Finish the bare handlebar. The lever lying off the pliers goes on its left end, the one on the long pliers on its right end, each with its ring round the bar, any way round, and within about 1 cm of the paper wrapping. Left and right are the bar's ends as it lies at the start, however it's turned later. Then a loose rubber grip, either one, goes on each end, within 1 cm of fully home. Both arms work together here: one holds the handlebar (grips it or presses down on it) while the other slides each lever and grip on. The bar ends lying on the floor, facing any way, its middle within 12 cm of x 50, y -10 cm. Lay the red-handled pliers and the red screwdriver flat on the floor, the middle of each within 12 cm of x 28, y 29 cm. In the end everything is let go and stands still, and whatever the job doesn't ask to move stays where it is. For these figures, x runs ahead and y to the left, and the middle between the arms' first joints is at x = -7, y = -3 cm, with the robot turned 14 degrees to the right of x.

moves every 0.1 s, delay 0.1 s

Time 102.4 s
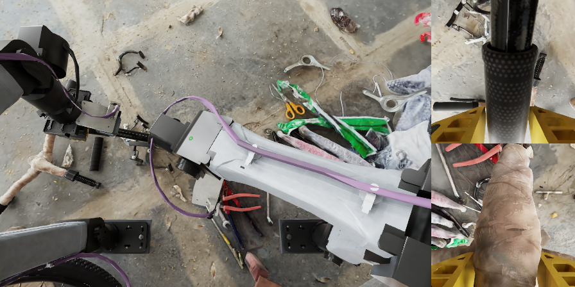C575 R502633272512599505403511522044 L422626294487599498490497401030

L498500497
L498500497
L499500497
L499500497
L499500497
L499500497
L499500497
L499500497
L499500497
L499500497
L499500497
L499500498
L506500500499502500508
L513501502499503499500
L521502501
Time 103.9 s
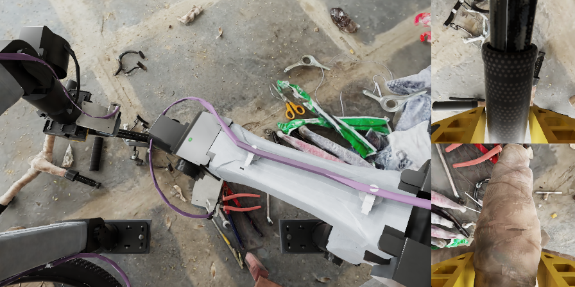C575 R502633272512599505403511523044 L422626294485599498488496401030

L526503499
L530504497499499497508
L533506494499498497500
L536507493499497497500
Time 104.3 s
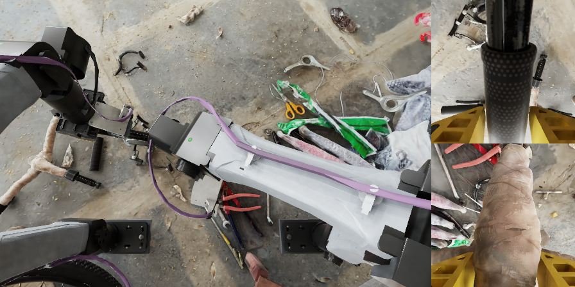C575 R502633272512599505404511524044 L431626293484599499484496401031

L537507493499496496500
L535506494499496496500
L531506495499495496500
R502500500 L527506496499495495500
